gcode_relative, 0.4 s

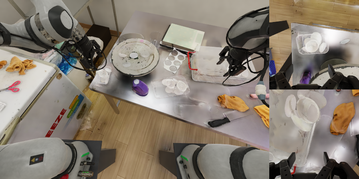R 436 -458 161, 0 -1 -100, -99 -15 0, 75. L 473 211 158, -5 -27 -96, 98 -18 0, 89. Camera 52 -16 688, 44 3 -90, 3 -100 -2

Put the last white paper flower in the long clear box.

T1 G91 G1 X6.5 Y-42.8 Z13.6 A0.1 B0.1 C7.0 S74.8
T2 G91 G1 X0.0 Y0.0 Z0.0 A0.0 B0.0 C0.0 S89.6
